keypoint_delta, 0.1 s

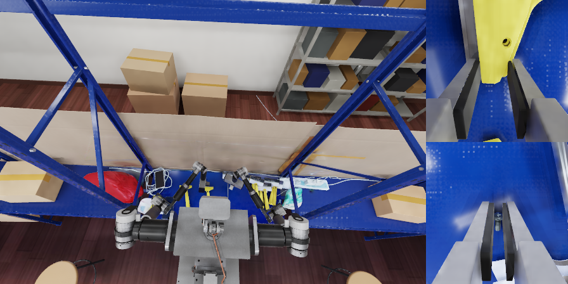R 198 1452 488, 4 99 9, -89 0 45, 5. L -53 1437 468, -7 100 -7, -8 -7 -99, 17. Camera 1464, 2 85 53, 100 -2 0

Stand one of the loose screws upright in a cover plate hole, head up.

R500489499497500503505500498 L498500500500501505499500496
